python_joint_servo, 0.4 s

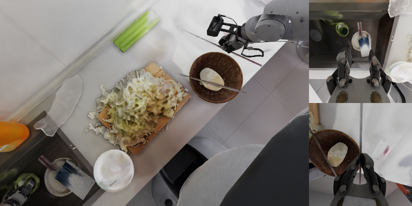R joints -82 26 57 -116 9 -3 31, 329 -438 319, 31 11 -95, 34 -94 0, 5. L joints 47 -13 -47 -94 8 12 -59, 449 466 332, 37 0 -93, 0 -100 0, 48. Camera 247 28 1064, 14 -14 -98, -69 -72 0
right.servo_j([-1.436, 0.460, 0.998, -2.019, 0.156, -0.061, 0.538])
right.gripper.move(0.005)
left.servo_j([0.827, -0.222, -0.813, -1.647, 0.136, 0.209, -1.029])
left.gripper.move(0.048)

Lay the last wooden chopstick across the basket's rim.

right.servo_j([-1.444, 0.485, 0.924, -2.236, 0.013, 0.013, 0.449])
right.gripper.move(0.000)
